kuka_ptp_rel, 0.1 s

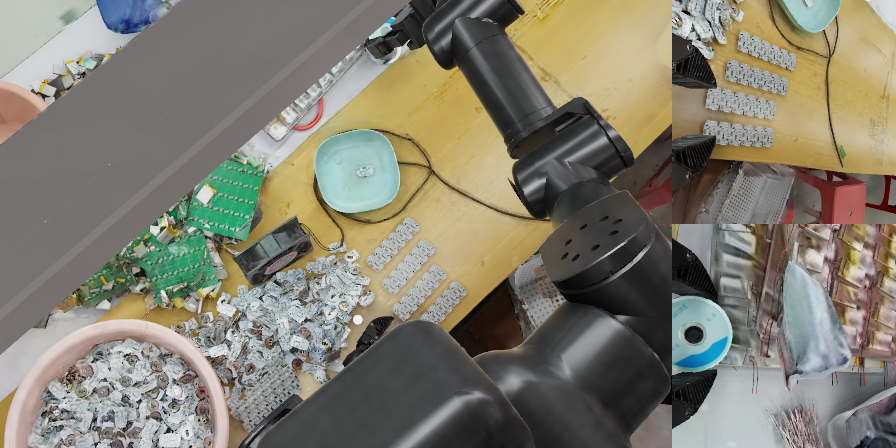R joints -25 -29 -4 -58 7 46 38, 522 -494 50, 49 7 -87, 14 -99 -1, 63. L joints -14 31 -83 -122 19 47 9, 120 -139 83, 15 -69 -71, -98 -21 0, 42. Camera 119 -2 1168, 18 -17 -97, -68 -73 0

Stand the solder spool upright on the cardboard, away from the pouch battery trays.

R: PTP_REL {A1 1.49, A2 -0.48, A3 -0.53, A4 -3.98, A5 -0.07, A6 2.78, A7 0.83}
R: GRIP(51.2)
L: PTP_REL {A1 4.33, A2 4.80, A3 4.24, A4 -4.51, A5 0.21, A6 -0.75, A7 1.80}
L: GRIP(43.1)
